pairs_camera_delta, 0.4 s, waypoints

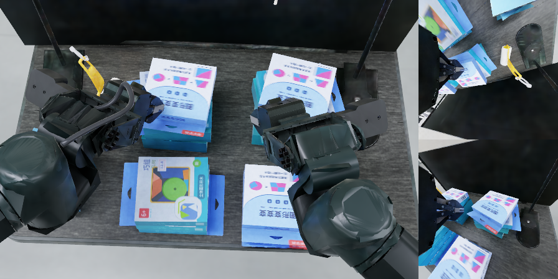R 83 -34 837, -25 -21 94, 20 94 27, 0. L -91 -55 849, 36 -17 92, 33 -90 -29, 0. Camera 907, 0 -42 -91

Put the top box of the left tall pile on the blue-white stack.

R: position x=-25 y=-23 z=+11 rotation rx=+0.1 ry=+0.1 rz=+0.0 | L: position x=-32 y=-32 z=+8 rotation rx=+0.1 ry=-0.1 rz=+1.3
